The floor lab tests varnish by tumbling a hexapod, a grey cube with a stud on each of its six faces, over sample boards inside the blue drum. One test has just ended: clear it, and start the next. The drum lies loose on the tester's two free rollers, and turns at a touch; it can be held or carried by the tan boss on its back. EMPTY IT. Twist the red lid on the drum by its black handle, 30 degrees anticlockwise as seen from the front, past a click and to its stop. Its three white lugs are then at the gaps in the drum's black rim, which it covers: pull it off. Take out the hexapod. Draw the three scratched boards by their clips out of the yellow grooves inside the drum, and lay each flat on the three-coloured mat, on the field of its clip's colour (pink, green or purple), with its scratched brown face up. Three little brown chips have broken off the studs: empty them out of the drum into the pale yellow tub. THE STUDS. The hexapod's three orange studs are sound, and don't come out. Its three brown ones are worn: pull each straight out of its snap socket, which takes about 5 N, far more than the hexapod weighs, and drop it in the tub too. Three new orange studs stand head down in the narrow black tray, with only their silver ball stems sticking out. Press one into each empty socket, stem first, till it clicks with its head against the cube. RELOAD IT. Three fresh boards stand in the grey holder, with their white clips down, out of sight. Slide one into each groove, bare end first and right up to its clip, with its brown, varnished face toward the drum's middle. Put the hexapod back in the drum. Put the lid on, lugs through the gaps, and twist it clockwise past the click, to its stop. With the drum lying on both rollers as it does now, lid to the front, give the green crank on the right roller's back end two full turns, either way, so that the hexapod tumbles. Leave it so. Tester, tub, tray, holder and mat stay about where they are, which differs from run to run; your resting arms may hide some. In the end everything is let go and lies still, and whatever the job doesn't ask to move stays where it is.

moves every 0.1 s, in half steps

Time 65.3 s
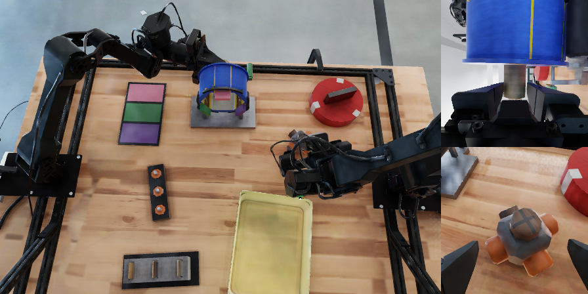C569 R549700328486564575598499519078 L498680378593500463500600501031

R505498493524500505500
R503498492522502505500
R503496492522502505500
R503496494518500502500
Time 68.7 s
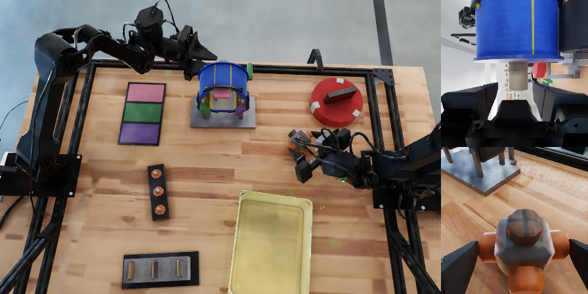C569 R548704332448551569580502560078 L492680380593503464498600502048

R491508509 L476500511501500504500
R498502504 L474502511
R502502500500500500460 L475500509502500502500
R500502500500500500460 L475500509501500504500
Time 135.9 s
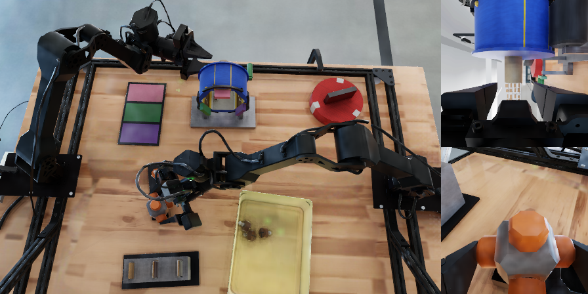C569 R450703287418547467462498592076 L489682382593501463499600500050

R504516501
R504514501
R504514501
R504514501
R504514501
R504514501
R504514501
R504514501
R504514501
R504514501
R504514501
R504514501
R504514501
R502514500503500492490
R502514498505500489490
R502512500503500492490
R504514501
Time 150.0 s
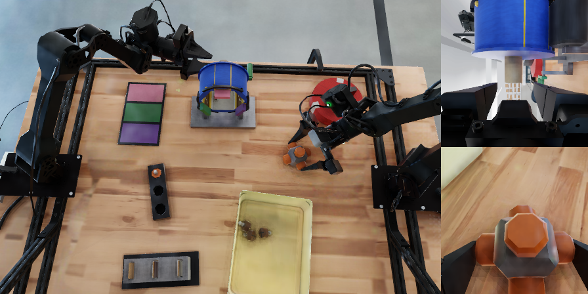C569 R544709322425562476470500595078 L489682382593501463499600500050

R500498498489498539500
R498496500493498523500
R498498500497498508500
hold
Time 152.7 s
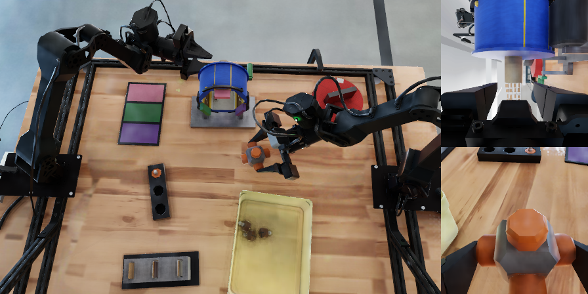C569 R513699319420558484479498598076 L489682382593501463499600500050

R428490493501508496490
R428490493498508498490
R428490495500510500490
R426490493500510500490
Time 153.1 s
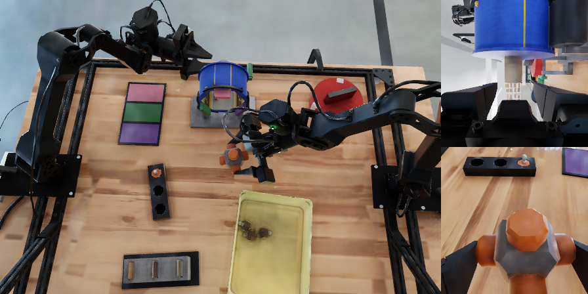C569 R498698318420559490485497599076 L489682382593501463499600500050

R426488493500510502490
R426488493498510502490
R426488493498510502490
R428488495499510504490
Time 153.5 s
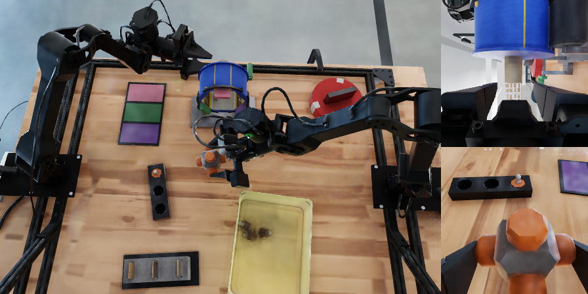C569 R484697316419559495492497600076 L489682382593501463499600500050

R428488495499510506490
R428488495497510506490
R428488495497510506490
R428488493497510506490
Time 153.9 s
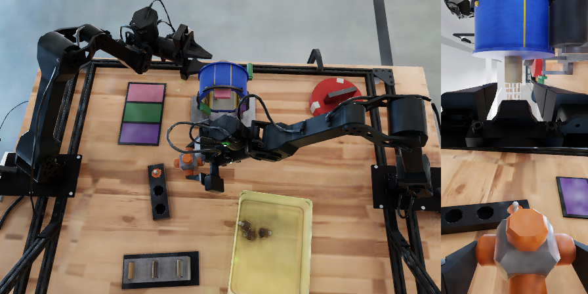C569 R469695315417556499498498600076 L489682382593501463499600500050

R428488493497510508490
R432486495497510508490
R456492496499508504490
R466494496500506502490
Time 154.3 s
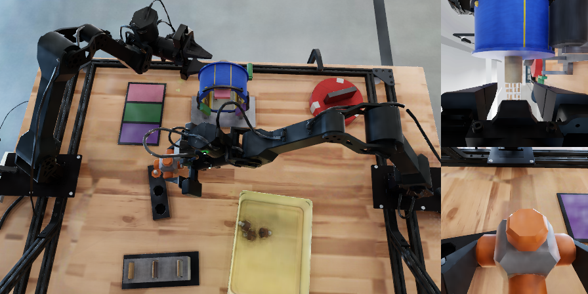C569 R458695314416553504504499600076 L489682382593501463499600500050

R466494498498506504490
R466492498498504504490
R472492500499504504490
R478494499
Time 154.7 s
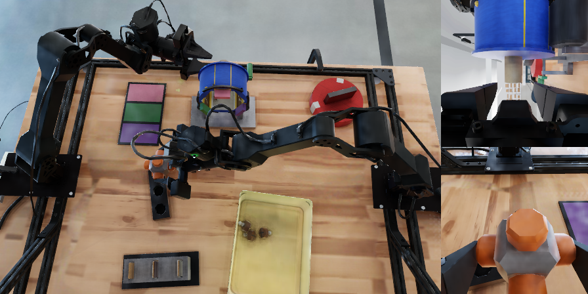C569 R452694313415552506507500600076 L489682382593501463499600500050

R482494500500504502490
R486496500
R488496500
R490496501
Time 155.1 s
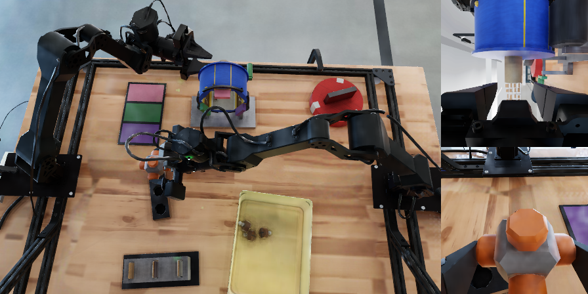C569 R449694313415552507508499600076 L489682382593501463499600500050

R490496499500502502490
R490496501
R490496499
R494496499
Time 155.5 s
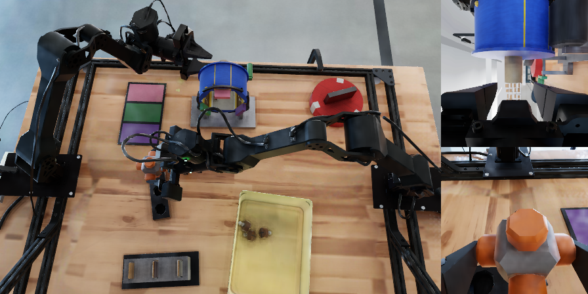C569 R448694313414551508509499600076 L489682382593501463499600500050

R500496502
hold
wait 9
R498506500
R498512500498500498490
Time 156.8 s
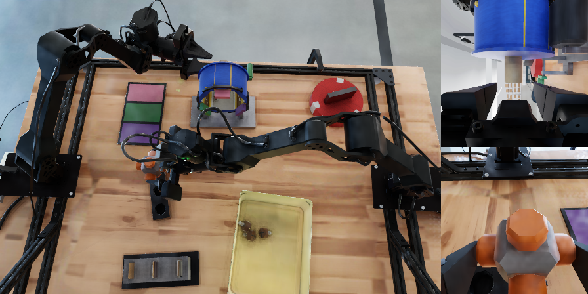C569 R447694313415551508509500600076 L489682382593501463499600500050

R498512502
R496512499
R496514501498500498490
R496514501
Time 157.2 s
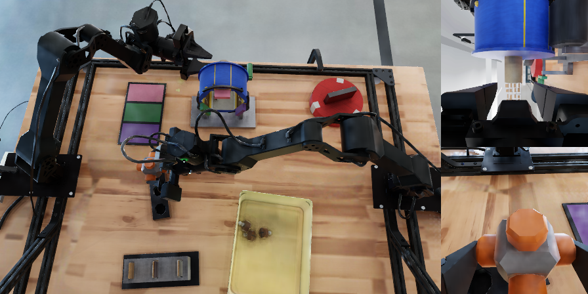C569 R447697313415553508509500600076 L489682382593501463499600500050

R498512502
R498518502
R498518500
R500520500
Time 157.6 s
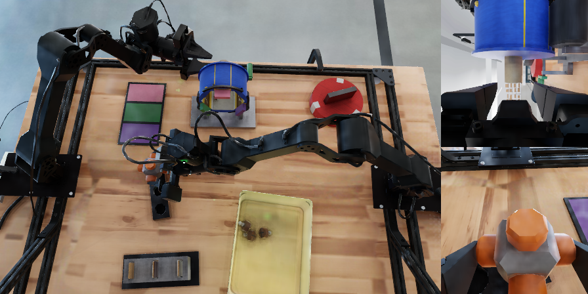C569 R447700313415553508510501600076 L489682382593501463499600500050

R500520500
R500520500
R498518500
R500518500
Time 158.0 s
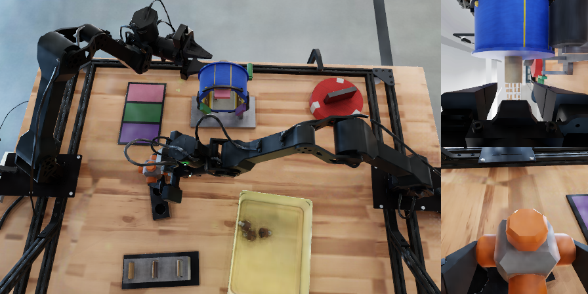C569 R447703313415552508509501600076 L489682382593501463499600500050

R500518500
R500508500
R500512500
R502514500
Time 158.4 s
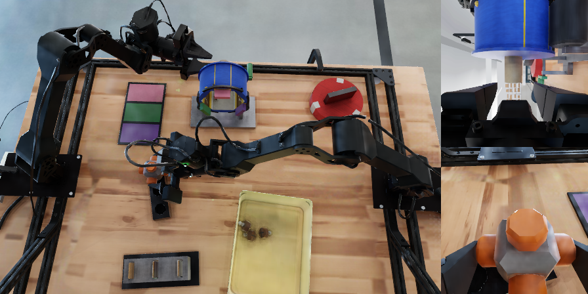C569 R446704313415551508509501600076 L489682382593501463499600500050

R502516500
R502520500
R502516500
R502514500
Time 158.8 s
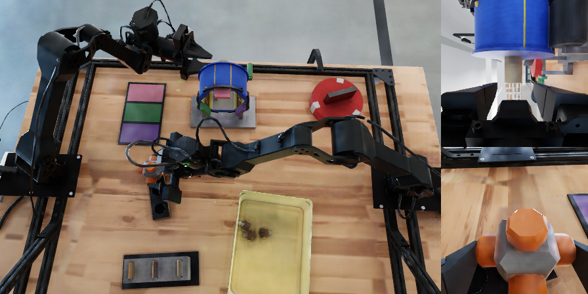C569 R446704313414550508509501600076 L489682382593501463499600500050

R504514501
R504514501
R504516501
R504514501
R504514501
R504516501
R504516501
R504514501
R504514501
R504516501
R504520501
R504520501
R504520501
R504518501
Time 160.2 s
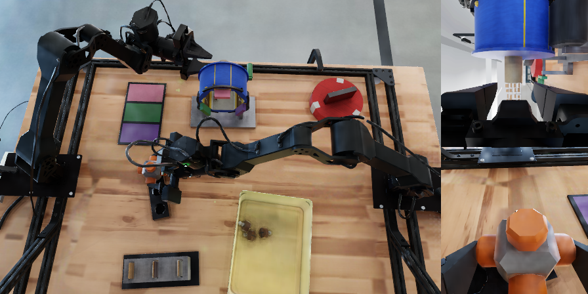C569 R446704313414550508509501600076 L489682382593501463499600500050

R506504501
R506490501
R506484501
R504478501
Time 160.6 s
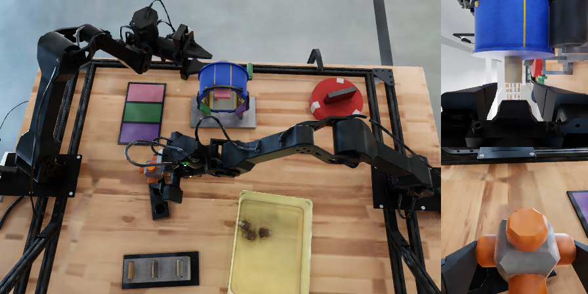C569 R447704313416553508509501600076 L489682382593501463499600500050

R502472500
R500466500
R524460501
R550456500
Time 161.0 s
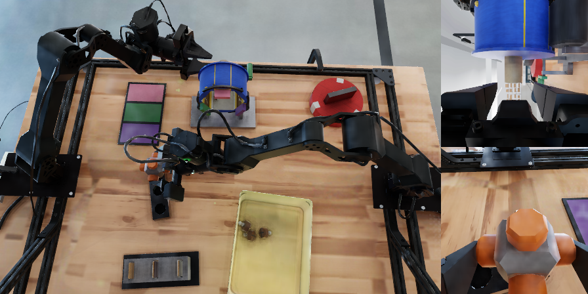C569 R450697313416553508509501600076 L489682382593501463499600500050

R568466501
R570476503
R572482503
R548490502
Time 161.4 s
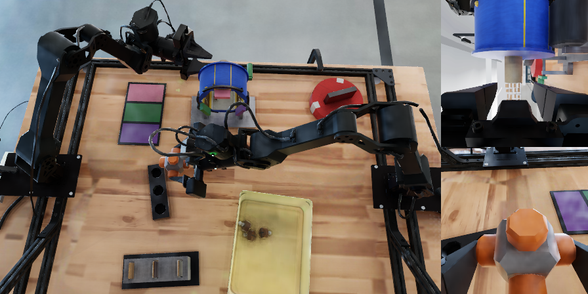C569 R464691314416553508510501600076 L489682382593501463499600500050

R548490504
R559488510502498500490
R571490511
R543492510
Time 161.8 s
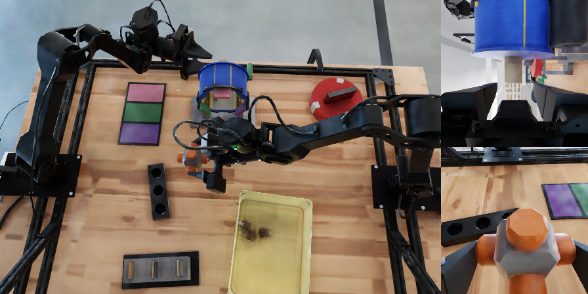C569 R475689316415553508509500600076 L489682382593501463499600500050

R545498514
R558498521
R569500527
R542498515
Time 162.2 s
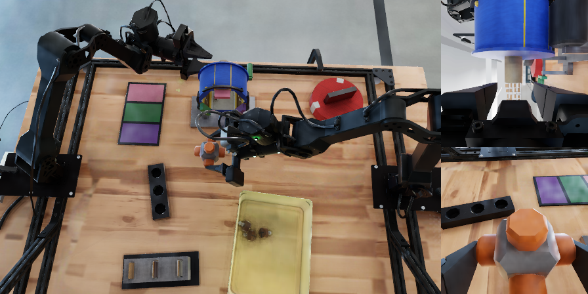C569 R486688320415553508509501600076 L489682382593501463499600500050

R540502517
R551506527502498500490
R564508536
R543506524
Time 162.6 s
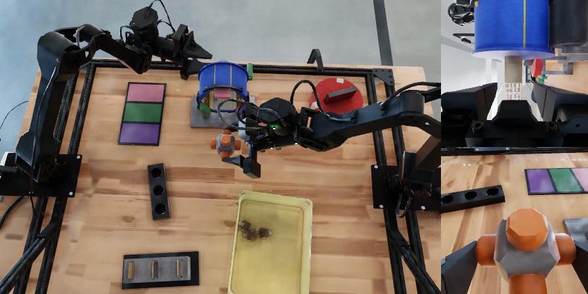C569 R496689325415553507509500600076 L489682382593501463499600500050

R543504524
R553506529
R564508538502498500490
R543506524
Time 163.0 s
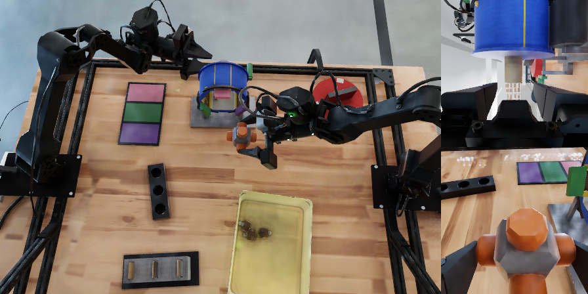C569 R506690330415552507508500600076 L489682382593501463499600500050

R543506524
R553508531
R564510538
R543508526
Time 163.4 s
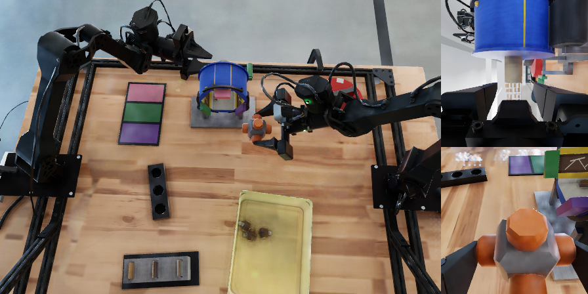C569 R517691336415552506508501600076 L489682382593501463499600500050

R537510529502498500490
R541518542
R546522548
R530516530
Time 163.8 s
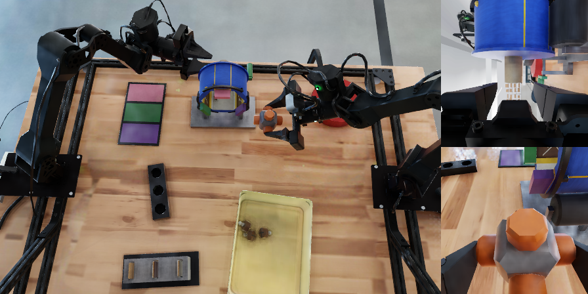C569 R524694344414551506508501600076 L489682382593501463499600500050

R519514527502498500490
R517518528
R514516530
R511514524
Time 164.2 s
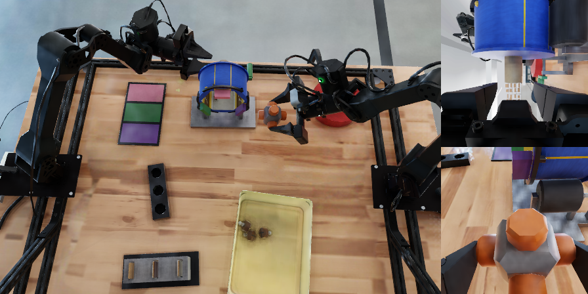C569 R528697349414551506507501600076 L489682382593501463499600500050

R508510519
R508508515
R504506513
R505504511
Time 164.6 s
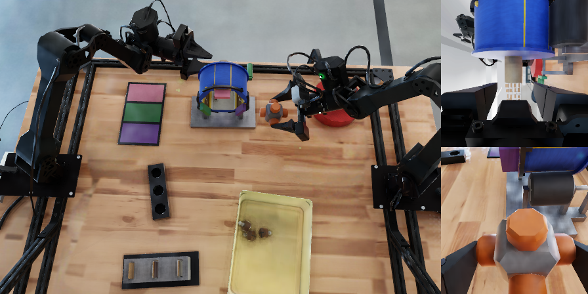C569 R529699351414551506507501600076 L489682382593501463499600500050

R503502508
R503504508
R503504508
R503504506
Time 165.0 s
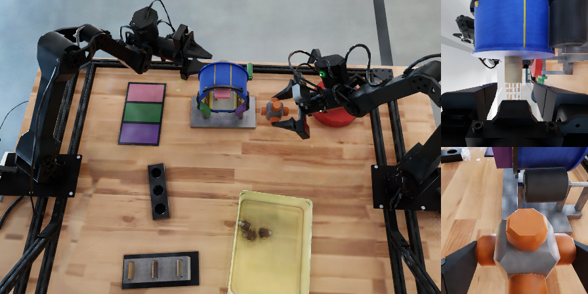C569 R530700353414551506507501600076 L489682382593501463499600500050

R501502506
hold
hold
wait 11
R500520498500498498490
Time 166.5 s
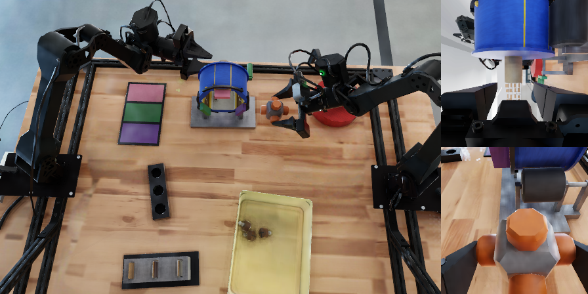C569 R530700354414551505507501600076 L489682382593501463499600500050

R502538500499496496490
R502532500
R500518500
R500506500502500502514
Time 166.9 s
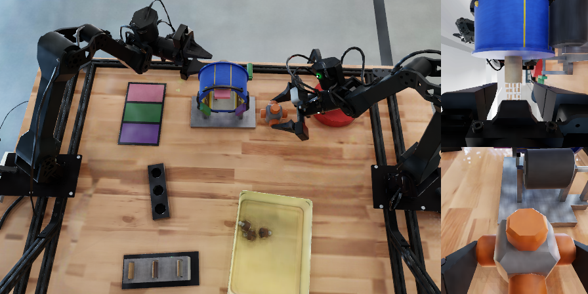C569 R530705354415552504504500600076 L489682382593501463499600500050

R500504500500500500505
R502502500
hold
hold
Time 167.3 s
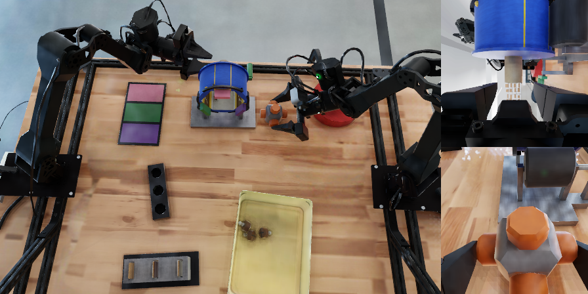C569 R530706353415552503505501600078 L489682382593501463499600500050

hold
R522482499
R545466498500502498500
R541452497500504488500
R525442495500502482500
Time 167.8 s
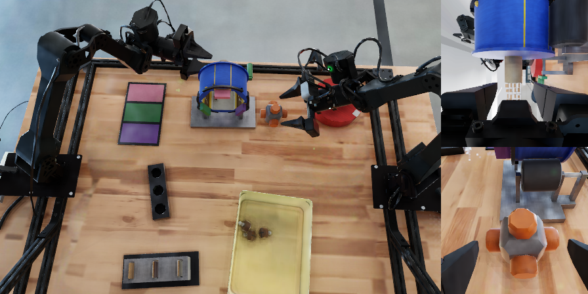C569 R536698353417556504506501600078 L489682382593501463499600500050

R510440497501502480460
R506446499500504482460
R494466499500502488460
R490490501499502496460
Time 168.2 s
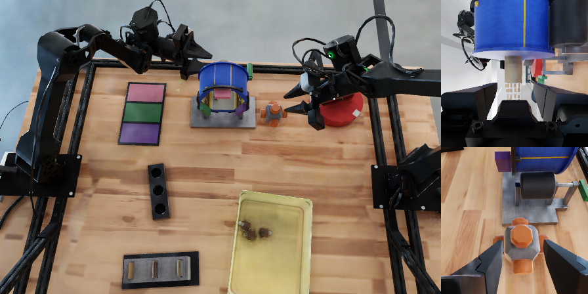C569 R537689353424564505507500600027 L489682382593501463499600500050

R486502500500500500465
R484504500500500500481
R482504502
R482504502
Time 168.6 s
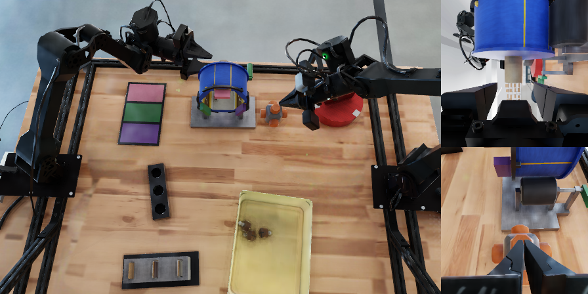C569 R533690353424564505507500600000 L489682382593501463499600500050

R484504502
R484504502
R490508501
R496512501
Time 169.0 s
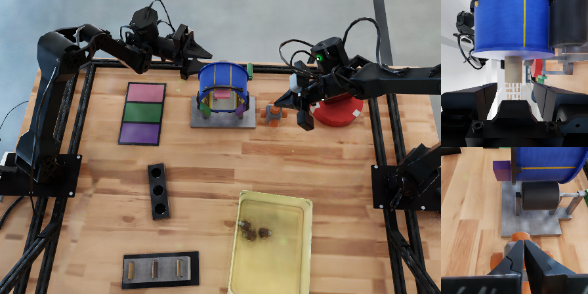C569 R531691354424564505507499600000 L489682382593501463499600500050

R500514500
R502514498
R500510500
R500512500
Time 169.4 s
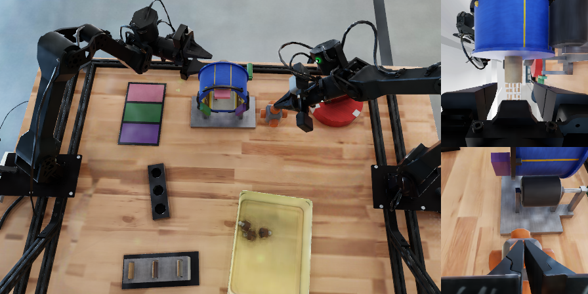C569 R531693354424564505507499600000 L489682382593501463499600500050

R500512500
R500512500
R500506500
R502506498
